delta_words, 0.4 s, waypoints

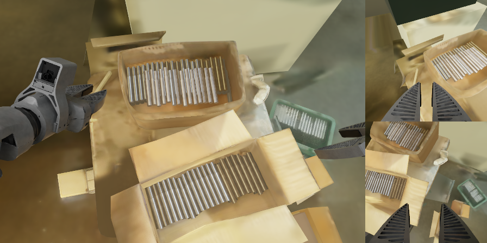R 327 586 156, -29 95 11, 80 17 58, 71. L -175 638 283, 21 79 58, 94 1 -35, 26. Base. Camera 1508, 3 95 32, 100 -3 0

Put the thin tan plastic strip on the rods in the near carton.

R right 0 tipaway 0 open 1 L left 60 down 37 away 16 tipaway 2 cw 6 tipright 1 open 1 B500500502
